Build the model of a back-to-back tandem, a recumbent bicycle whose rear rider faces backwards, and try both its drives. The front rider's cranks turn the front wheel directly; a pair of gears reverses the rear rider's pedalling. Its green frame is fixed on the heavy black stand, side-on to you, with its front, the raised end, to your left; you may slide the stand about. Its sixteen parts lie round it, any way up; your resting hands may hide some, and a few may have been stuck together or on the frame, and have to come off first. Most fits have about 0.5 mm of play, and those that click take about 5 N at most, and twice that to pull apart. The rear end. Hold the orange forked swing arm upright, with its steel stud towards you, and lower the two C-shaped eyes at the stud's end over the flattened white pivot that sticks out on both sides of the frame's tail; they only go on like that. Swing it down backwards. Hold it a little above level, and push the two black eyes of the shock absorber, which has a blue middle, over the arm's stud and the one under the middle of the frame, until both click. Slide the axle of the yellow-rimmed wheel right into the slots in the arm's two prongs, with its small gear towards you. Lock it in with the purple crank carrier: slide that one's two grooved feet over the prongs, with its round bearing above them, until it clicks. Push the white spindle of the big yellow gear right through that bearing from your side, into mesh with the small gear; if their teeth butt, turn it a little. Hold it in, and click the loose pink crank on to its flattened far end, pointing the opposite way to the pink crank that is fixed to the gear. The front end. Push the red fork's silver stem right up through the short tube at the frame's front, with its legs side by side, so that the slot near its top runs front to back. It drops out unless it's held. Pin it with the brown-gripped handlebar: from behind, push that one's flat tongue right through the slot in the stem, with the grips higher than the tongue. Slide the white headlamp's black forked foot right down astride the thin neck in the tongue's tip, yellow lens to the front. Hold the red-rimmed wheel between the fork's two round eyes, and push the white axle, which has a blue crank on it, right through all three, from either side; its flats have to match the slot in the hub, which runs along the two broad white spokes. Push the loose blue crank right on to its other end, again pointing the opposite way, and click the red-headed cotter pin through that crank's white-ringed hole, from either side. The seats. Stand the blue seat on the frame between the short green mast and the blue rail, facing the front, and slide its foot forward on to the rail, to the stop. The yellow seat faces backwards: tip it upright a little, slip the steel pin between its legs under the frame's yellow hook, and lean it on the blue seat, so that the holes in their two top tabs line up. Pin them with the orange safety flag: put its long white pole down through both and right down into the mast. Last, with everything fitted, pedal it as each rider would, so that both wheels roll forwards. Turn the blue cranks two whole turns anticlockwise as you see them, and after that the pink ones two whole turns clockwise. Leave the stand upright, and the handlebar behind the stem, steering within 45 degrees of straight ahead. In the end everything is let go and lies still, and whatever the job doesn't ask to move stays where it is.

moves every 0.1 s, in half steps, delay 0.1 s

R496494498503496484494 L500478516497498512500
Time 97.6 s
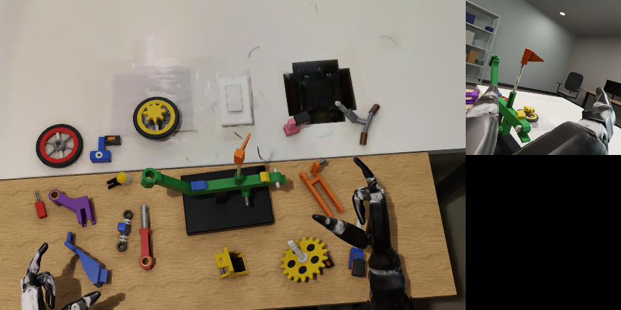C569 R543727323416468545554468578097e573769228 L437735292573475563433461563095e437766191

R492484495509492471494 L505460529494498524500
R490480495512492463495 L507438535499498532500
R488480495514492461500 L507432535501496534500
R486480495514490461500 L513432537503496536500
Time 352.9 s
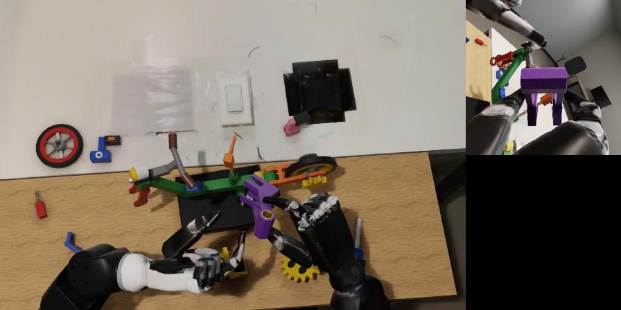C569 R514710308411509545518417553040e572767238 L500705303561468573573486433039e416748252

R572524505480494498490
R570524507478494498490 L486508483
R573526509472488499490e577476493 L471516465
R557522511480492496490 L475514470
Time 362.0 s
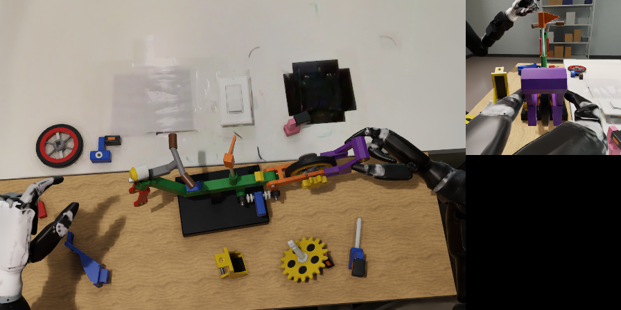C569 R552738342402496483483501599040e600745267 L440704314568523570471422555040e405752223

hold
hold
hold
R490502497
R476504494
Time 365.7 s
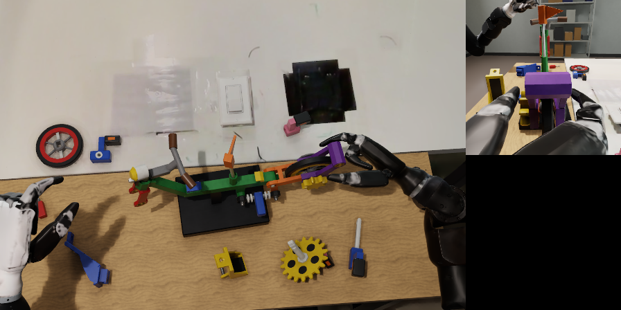C569 R543739340401498484484501599055e596749265 L440704314568523570471422555040e405752223

R504498500
R504498502
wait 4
R528502505
R555502509
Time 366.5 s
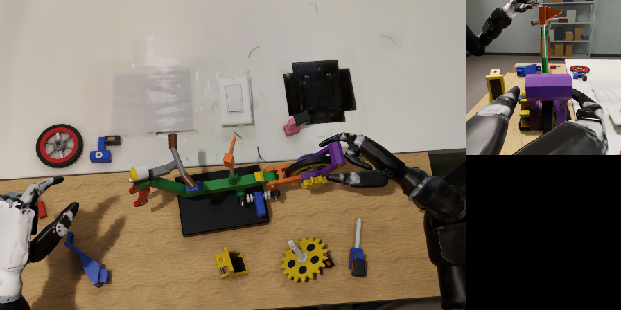C569 R543739340401498483483501599056e598749265 L440704314568523570471422555040e405752223

R568498502507506491500
R567488494514510479500
R553490473517512471496
R542498460517514467500
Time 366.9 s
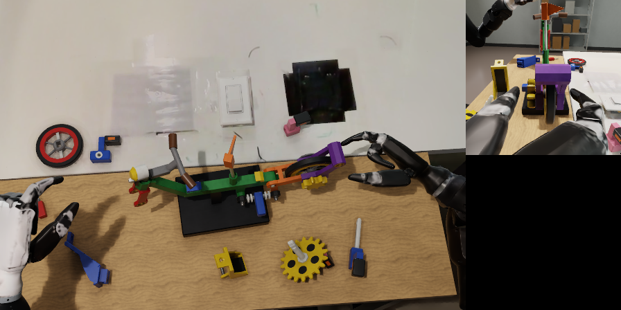C569 R554737339401509488487495599056e604746261 L440704314568523570471422555040e405752223

R523508444517512465494
R510514435519510466494
R495520427521508468492
R487524424521506470494
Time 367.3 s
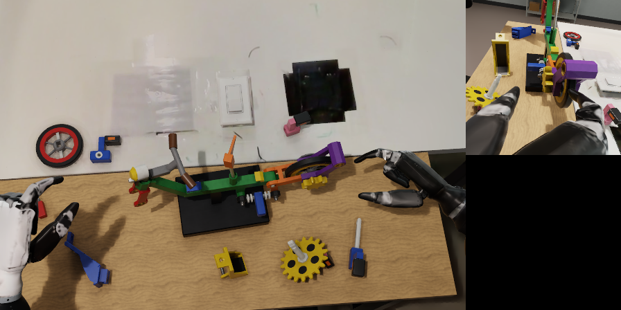C569 R556737330405530498492484598051e611746251 L440704314568523570471422555040e405752223

R487522443512504481500
R487520443515502485495
R484520436524502480495
R487516449515500487500
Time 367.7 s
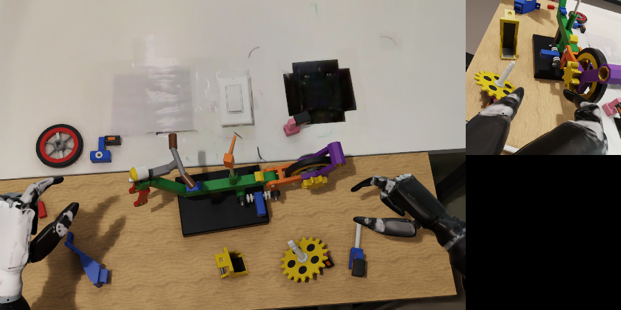C569 R554741319411545506492472596042e614748240 L440704314568523570471422555040e405752223

R487516449517496488496
R489516443528496483495
R486516432532492481495
R490520435530492481500
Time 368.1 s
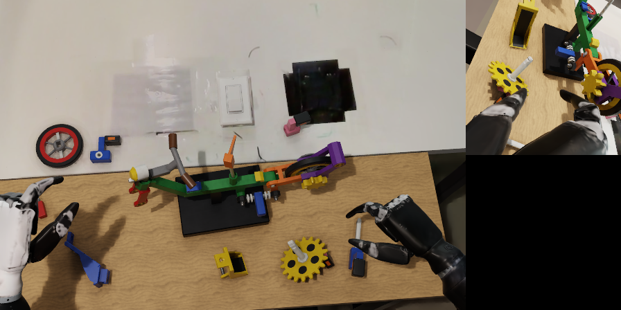C569 R551743309417554513486456589035e614750230 L440704314568523570471422555040e405752223

R493520441530490483500
R493520445530488485500
R494524455530488485500e514486457
R494524461532488485500e517482465
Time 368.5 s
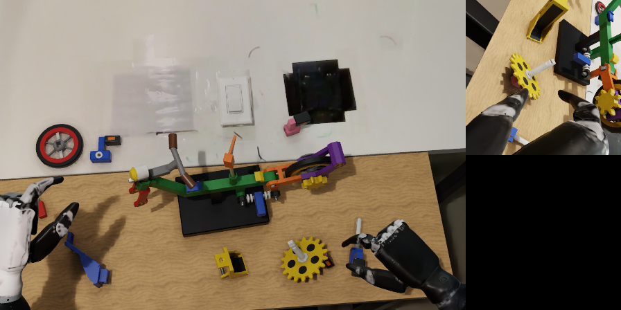C569 R549746298423560523473436572032e614750220 L440704314568523570471422555040e405752223

R491534465530488483500
R490536475530490485500
R490542483530490485500e530470501
R489542489527490486500e519482508
